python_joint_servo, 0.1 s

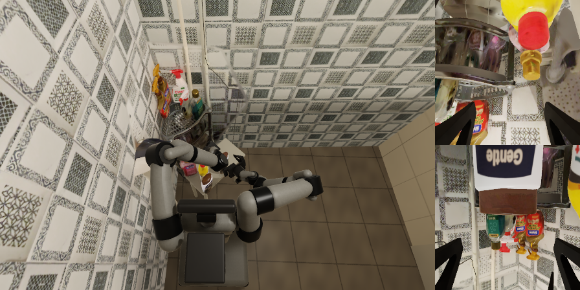R joints -67 62 -116 -114 -125 33 -25, 357 -88 77, 77 53 -36, -56 83 1, 89. L joints -118 10 -108 -114 21 59 -54, 360 46 164, 36 48 -80, -83 55 -5, 64. Camera -158 -35 1229, 47 0 -88, 0 -100 0
right.servo_j([-1.173, 1.076, -2.020, -1.992, -2.185, 0.578, -0.440])
right.gripper.move(0.089)
left.servo_j([-2.059, 0.168, -1.883, -1.984, 0.369, 1.023, -0.937])
left.gripper.move(0.064)

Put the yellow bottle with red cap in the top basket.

right.gripper.move(0.090)
left.servo_j([-2.041, 0.167, -1.873, -2.018, 0.355, 1.059, -0.933])
left.gripper.move(0.066)
